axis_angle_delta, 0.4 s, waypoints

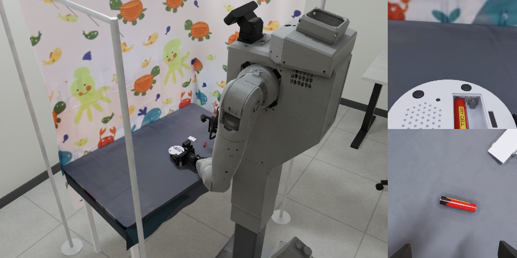R 445 -300 88, 36 22 -91, 60 -80 5, 64. L 541 -104 38, 98 -14 -11, -14 -99 3, 89. Base. Camera -483 1163 1309, 48 -67 -56, -81 -58 0

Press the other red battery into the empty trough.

right position: 0.1 -0.2 -2.4; rotation: 0.45 -0.27 -0.85 6.6; gripper: 6.4
left position: 0.0 0.1 -0.4; rotation: 0.02 0.17 -0.98 0.3; gripper: 8.3
base: 0.0 0.0 0.0
